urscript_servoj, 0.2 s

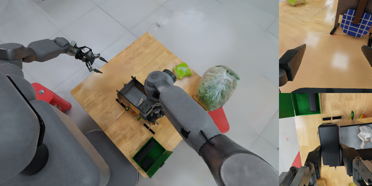R joints 58 64 -96 110 8 19 -65, 376 -74 306, 0 -8 -100, -6 99 -8, 33. L joints 43 -27 20 -47 -64 -35 74, 403 412 123, 42 -82 -38, -88 -48 5, 87. Camera 171 -177 1111, 26 28 -93, 73 -68 0
servoj([1.0146, 1.1094, -1.6679, 1.9238, 0.1468, 0.3250, -1.1286]) # right
rq_move(160) # right
servoj([0.7481, -0.4785, 0.3533, -0.8279, -1.1117, -0.6172, 1.2861]) # left
rq_move(4) # left

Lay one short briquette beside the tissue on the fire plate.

servoj([0.9503, 1.1741, -1.6582, 1.8367, 0.1237, 0.3340, -1.0881]) # right
rq_move(190) # right
rq_move(1) # left
